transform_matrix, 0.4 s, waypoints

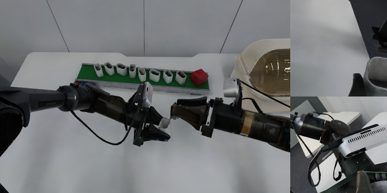R 228 -53 293, 37 92 -14, 76 -39 -53, 38. L 214 -24 194, -23 -90 -37, -93 10 35, 48. Camera -13 33 677, 58 0 -82, -1 -100 0
right matrix: 0.538 0.755 0.374 0.228 -0.089 -0.391 0.916 -0.053 0.838 -0.526 -0.143 0.293; gripper: 0.038
left matrix: 0.279 -0.931 -0.234 0.214 -0.427 0.098 -0.899 -0.024 0.860 0.351 -0.370 0.194; gripper: 0.048

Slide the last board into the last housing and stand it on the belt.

right matrix: 0.495 0.809 0.318 0.226 -0.080 -0.322 0.943 -0.037 0.865 -0.493 -0.095 0.284; gripper: 0.000
left matrix: 0.280 -0.931 -0.232 0.214 -0.426 0.096 -0.900 -0.024 0.860 0.351 -0.370 0.194; gripper: 0.003
